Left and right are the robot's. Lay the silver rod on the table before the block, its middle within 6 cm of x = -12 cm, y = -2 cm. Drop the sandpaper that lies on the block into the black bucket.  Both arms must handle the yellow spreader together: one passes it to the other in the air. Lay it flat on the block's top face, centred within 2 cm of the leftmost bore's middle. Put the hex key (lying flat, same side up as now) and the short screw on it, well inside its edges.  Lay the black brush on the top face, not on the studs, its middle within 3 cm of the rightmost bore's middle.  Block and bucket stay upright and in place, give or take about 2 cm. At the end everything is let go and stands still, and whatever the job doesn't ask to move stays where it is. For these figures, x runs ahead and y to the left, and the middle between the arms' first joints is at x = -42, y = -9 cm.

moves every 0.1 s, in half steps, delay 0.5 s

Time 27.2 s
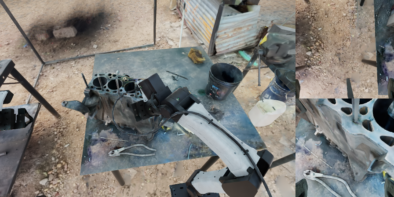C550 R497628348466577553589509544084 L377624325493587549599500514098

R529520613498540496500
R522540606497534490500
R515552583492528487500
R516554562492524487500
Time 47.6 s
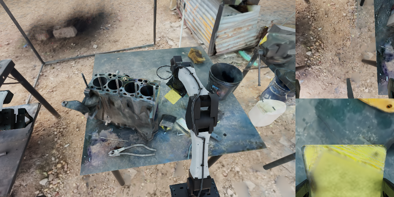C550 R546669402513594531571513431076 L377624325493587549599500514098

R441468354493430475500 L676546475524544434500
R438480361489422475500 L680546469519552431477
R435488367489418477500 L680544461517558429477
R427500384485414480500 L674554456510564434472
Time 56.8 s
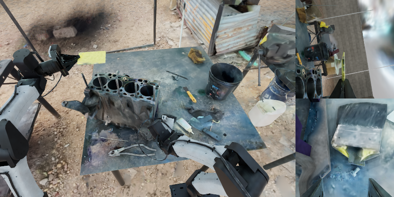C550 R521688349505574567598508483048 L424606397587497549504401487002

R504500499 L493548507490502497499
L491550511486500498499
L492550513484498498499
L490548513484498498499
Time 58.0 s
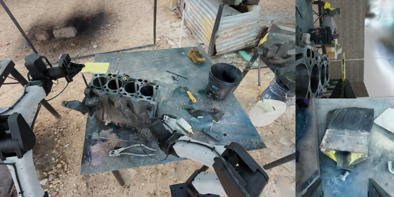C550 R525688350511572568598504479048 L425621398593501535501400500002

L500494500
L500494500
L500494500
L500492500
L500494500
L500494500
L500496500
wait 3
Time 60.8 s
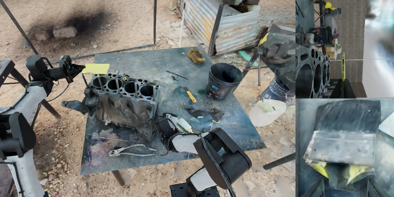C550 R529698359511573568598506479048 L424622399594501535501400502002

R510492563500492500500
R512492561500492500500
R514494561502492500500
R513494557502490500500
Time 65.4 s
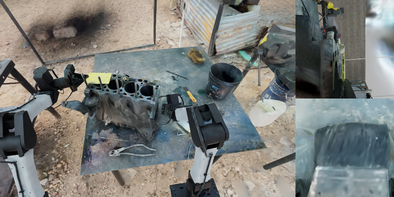C550 R541698392513575565598500481092 L424636398594500535501400497002

R498502498498498500490 L504502499
R498502498500498500495 L504502499
R498502498500498500495
R498474496502500500495
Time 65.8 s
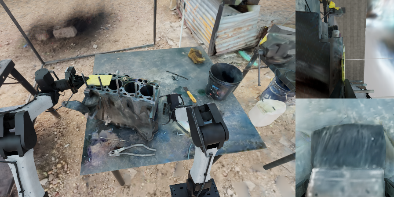C550 R541698392514575565598499479077 L425639397594501535501400501002

R495446495506500501505
R494448487504498501500
R495450489504500501500
R497460494
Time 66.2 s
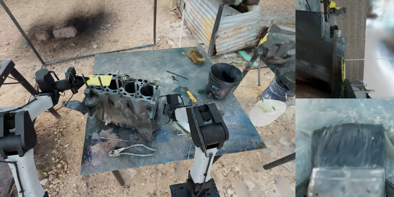C550 R541698392514575565598499479075 L425639397594501535501400502002

R498466502506500501500
R499466508510500501500
R499466510510500503500
R500464512510500503500
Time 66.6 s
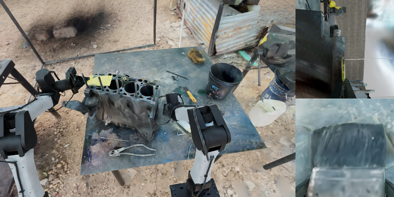C550 R541696389515577562598498480075 L425639397594501535501400502002

R500464512510500503500
R499470510510500501500
R501480508506500501500
R501492504
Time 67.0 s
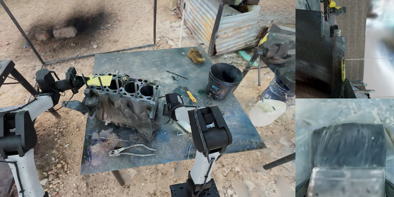C550 R541695388515578561598497480075 L425639397594501535501400502002

R500496502
R502498502
R502498502
hold
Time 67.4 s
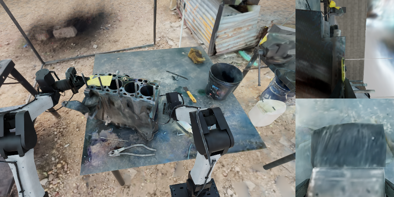C550 R540692389514576563598499480075 L425640397594501535501400502002

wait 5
R504456498504496501500 L500500500500500500540
R507410495508492503500 L500500500500500500540
R517380494502470504500 L500500500500500500540
R528374498495448505500 L500500500500500500524
R520386495491426505500 L500500500500500500512
R499394494491408509500
R473384491500398514500
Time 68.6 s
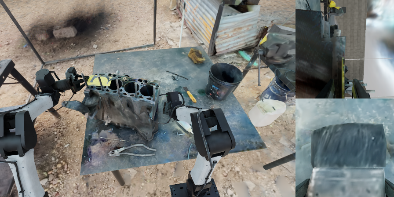C550 R541688388514576564598499480075 L425640397594501535501400502032

R461368493510394519500
R443370495519394524500 L483484492504494501500
R433384496523396525500 L466468484508490501500
R405418498521396525500 L444460475508486501500
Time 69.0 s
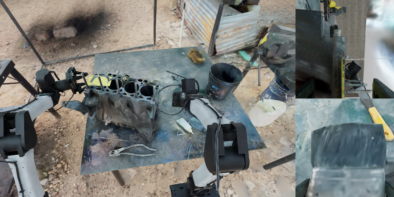C550 R549667387501578562600500498075 L425640397594501535501400502065

R387436500522398527500 L427438467512484502500
R368450505524400527500 L420406458519486504500
R352460507527402525500 L425388451523490505500
R347474503527406523500 L436378442523500505500
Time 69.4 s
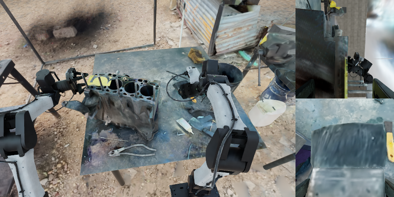C550 R547643385469576557591506542075 L425641397594502535501400503065

R355486498527414523500 L443378433521506507500
R378504495523428519500 L458388425513510504500
R394516491516440518500 L472390421515512504500
R424534486506454513500 L491414431506512503500
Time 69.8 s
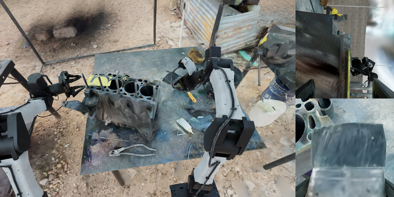C550 R532631385439568541561507579075 L415640393590502543500400504065

R444548485497464510500 L500446439496512499500
R462550487491474507500 L501462458502510500500
R470550490487480508500 L498468468506506501500
R477540491487484510500 L496466472504504501500
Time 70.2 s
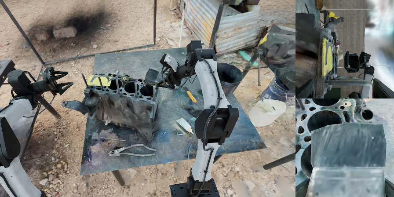C550 R511627385423560521524497597075 L406628387590501544501400500065

R479532493487488510500 L495464474504504501500
R481528494485490510500 L495460474508504503500
R481528494483492510500 L495458474513504504500
R479526497485494510514 L497460478510502503500
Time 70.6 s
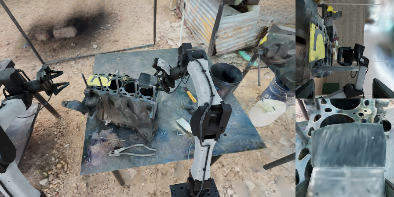C550 R505630383421560512509493599075 L406624382591501541500400503065

R479524497487494510512 L500472486508502503500
R483520496487494510506 L501488494
R490522499489496505500
R496518499492498503500 L499502504
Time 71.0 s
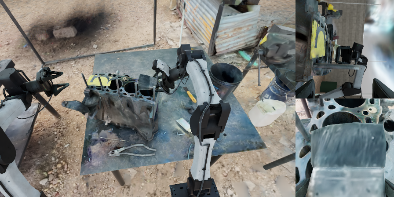C550 R504632382421560509506492600075 L405624380592501540499400506065

R500508498 L499500504
L499502504
L499500504
L499500504
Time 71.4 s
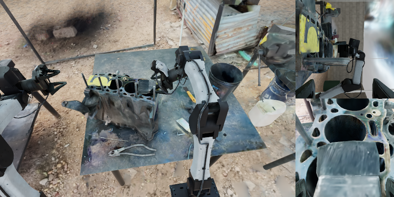C550 R502633382418557505504496600087 L405619378592501539500400501065

L499500504
L499500504
L499500504
L499500504
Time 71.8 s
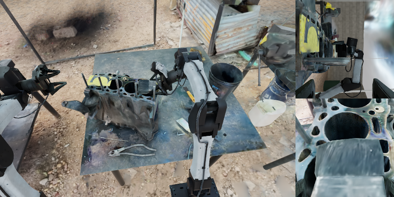C550 R502635382417556503503499600087 L405619378592501539501400501065

L499502504
L499504504
L498504502
L498506502
L498506502
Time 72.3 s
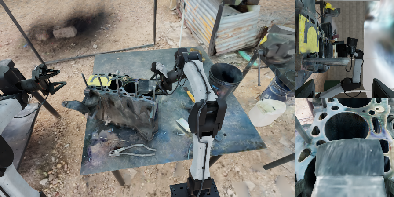C550 R502635382417556503503499600087 L405619378592501539501400501065

L498504502
R508482499504504499500 L498504502
R514466498506508499500 L500506502
R516456498508510501500 L500504502
R518448500510512501500 L500504502
R520444499508512503500 L500504502
R524446501506514503500 L500504502
R536452499498522502500
R543456492490528501500
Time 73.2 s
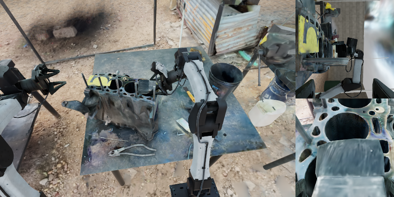C550 R502634382417556504503499600087 L405619378592501539501400500065

R557478485475542495500
R566506483458552489500
R572532483445562483500
R574544482441568479500
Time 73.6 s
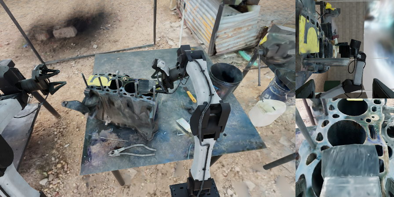C550 R503629381417555508507496600087 L405619378592501539501400501065

R572550481441572477500
R572548481443576477500
R566550479447580477495
R562554480449584476495
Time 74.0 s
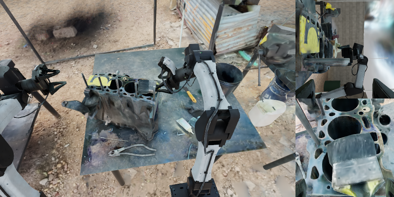C550 R510627378420559515524508597087 L405619378592501539501400501065

R558558479451588476490
R556560481453590476490
R554562481455592476490
R550562480457594475490
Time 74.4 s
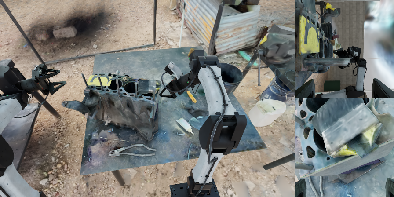C550 R520636373433572519554530578086 L405619378592501539501400501065

R548560480463596477490
R548558480467598476490
R548558480471600476490
R550558480475600475490
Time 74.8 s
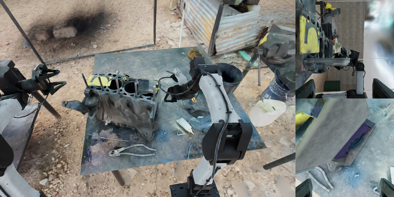C550 R528646368451584522583537542072 L405619378592501539501400501065

R550558480478602473490
R550556480482602472490
R548554480488602469490
R548552478494602467490
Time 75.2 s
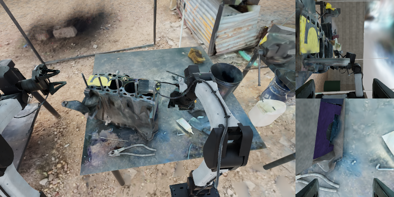C550 R533657363470593520595531497057 L405619378592501539501400501065

R546550478499602464490
R544550478503602459492
R542548483509596457500
R539552489513592456500
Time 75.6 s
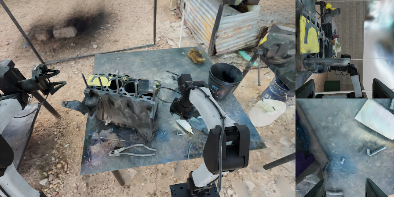C550 R538668357489598514586516452041 L405619378592501539501400501065

R538552495515580458500
R534548500519570461500
R533542502516550468500
R532540500511536474500
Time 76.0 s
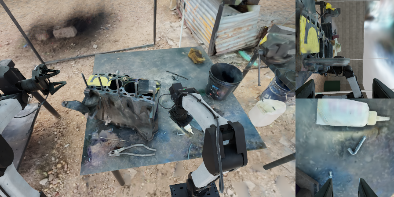C550 R541677351511599509558501419029 L405619378592501539501400501065

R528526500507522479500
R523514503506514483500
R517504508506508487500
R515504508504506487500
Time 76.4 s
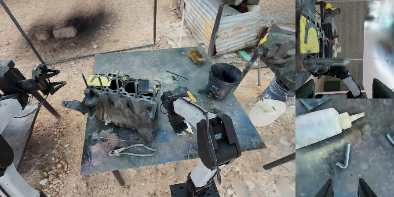C550 R543685348529596505527497404028 L405619378592501539501400501065

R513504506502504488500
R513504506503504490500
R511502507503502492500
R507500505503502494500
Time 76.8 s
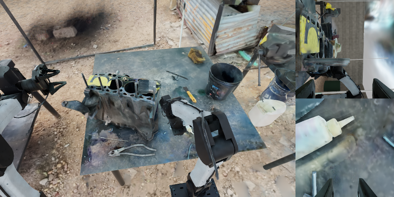C550 R545689347535594504517498401028 L405619378592501539501400501065

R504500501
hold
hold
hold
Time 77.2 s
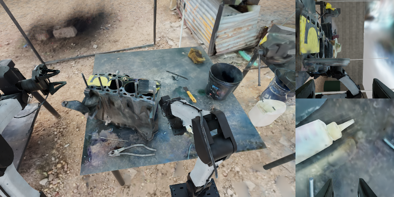C550 R546690348538593504515498401028 L405619378592501539501400501065

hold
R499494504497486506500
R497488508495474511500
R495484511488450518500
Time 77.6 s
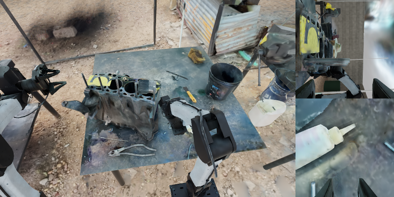C550 R547689348540592505514499401028 L405619378592501539501400501065

R493482511483432522500
R493480511479418525500
R489484509479408525500
R485486512481402527500
R485486512483398526500
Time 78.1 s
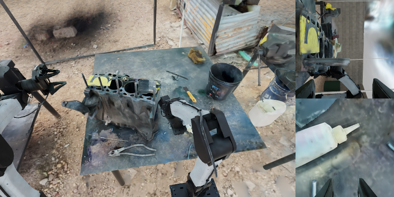C550 R547689349539592506521497402028 L405619378592501539501400501065

R483484510485396526500
R481482512489394528500
R478478517496394529500
R479474523502394530500
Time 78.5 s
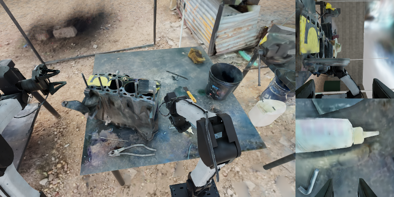C550 R547688351527596508554492417028 L405619378592501539501400501065

R477472527506394531500
R476468531510394533500
R474468534514394534500
R476474529514394534500
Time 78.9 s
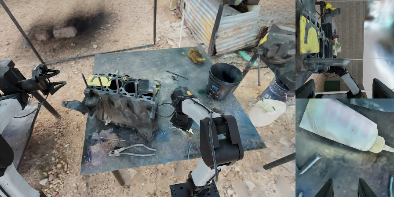C550 R547689352513599506587491451028 L405619378592501539501400501065

R475480525514396534500
R475482523516396534500
R475478525523396535500
R475476525527396537500
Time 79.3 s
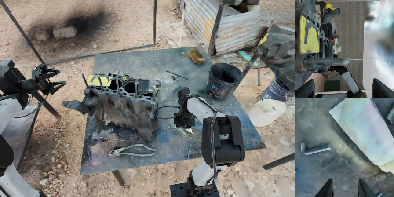C550 R546688354498600506600502497028 L405619378592501539501400501065

R475476523529398537500
R475476523533398538500
R475478525537400540500
R475476525539402539500
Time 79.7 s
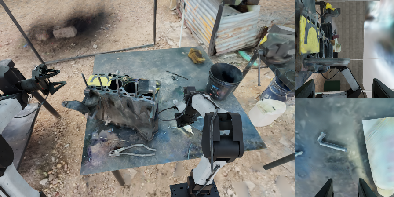C550 R544688357483598503589514543028 L405619378592501539501400501065

R475478523541408539500
R475478523543412539500
R479482525541426537500
R481486529541436535500
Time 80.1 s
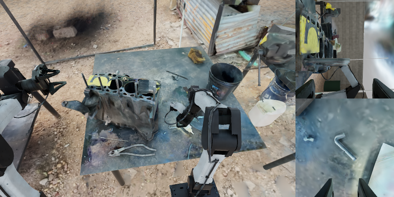C550 R542688358469595498556520580028 L405619378592501539501400501065

R484496520532454530500
R485506512523468525500
R487500512517482520500
R489496507510490517500
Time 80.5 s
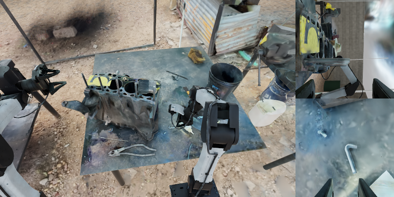C550 R539688359457590493513514598028 L405619378592501539501400501065

R490492503506496515500
R492492503506498515500
R492492503504500516500
R492492503504500516500
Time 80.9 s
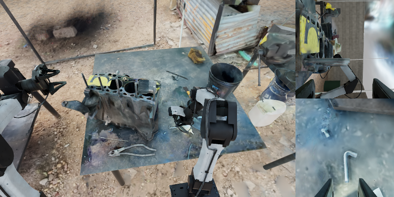C550 R538690361452587492489503599028 L405619378592501539501400501065

R492492503504500512500
R492494503501500508500
R496496501
hold
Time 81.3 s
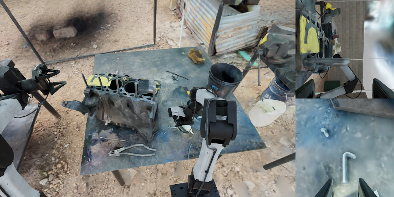C550 R537690361450586492486501599028 L405619378592501539501400501065

hold
hold
hold
R498518502504500499500
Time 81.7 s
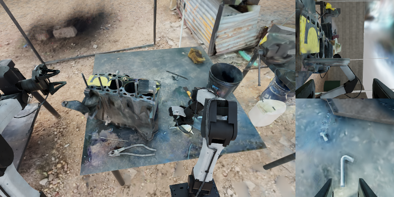C550 R536690361446584493486499599028 L405619378592501539501400501065

R495536505
R493546495
R492546485
R492536483494502499500
R492528483492502499500
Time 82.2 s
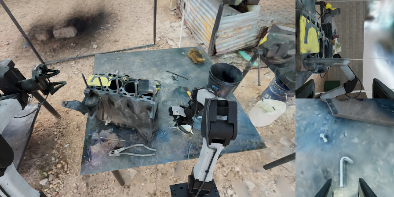C550 R536690362445583494486498599028 L405619378592501539501400501065

R495516489494502499500
R495510493
R495506495
R495506495
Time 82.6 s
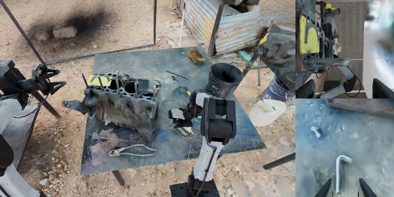C550 R536696362445584496486496599028 L405619378592501539501400501065

R495506495496502499495
R495506495496502499495
R497506494496500499494
R497506494498500498494
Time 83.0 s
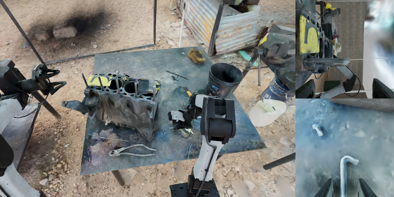C550 R536699361445583495486497599028 L405619378592501539501400501065

R497504494498498498494
R499504496498498498494
R499504496499498496494
R502504498500498498495
R502504498500498498495
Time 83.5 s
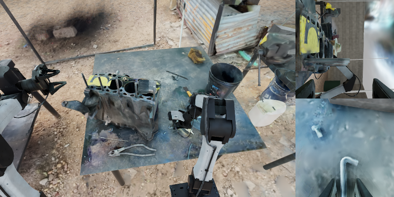C550 R536699361445583495487498599021 L405619378592501539501400501065

R502504498499498496495
R504504499499498496495
R504504501501498496495
R504504501
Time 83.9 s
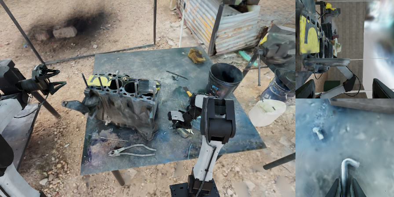C550 R535699361444583494488499599012 L405619378592501539501400501065

R504504501
R504504499
R506486503502500498507
R509468505504500498500
